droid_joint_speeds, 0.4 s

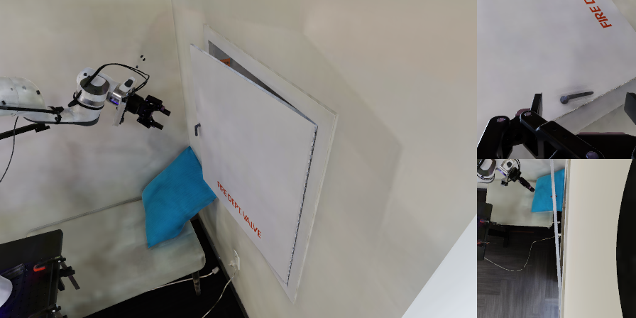R joints 17 21 18 -91 -72 122 16, 729 267 411, 75 -41 -53, -37 40 -84, 88. Camera 607 -812 1042, 29 73 -62, 93 -37 0

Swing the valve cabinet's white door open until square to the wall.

[0.10, 0.42, 0.04, 0.47, -0.67, -0.07, -0.02, 0.00]
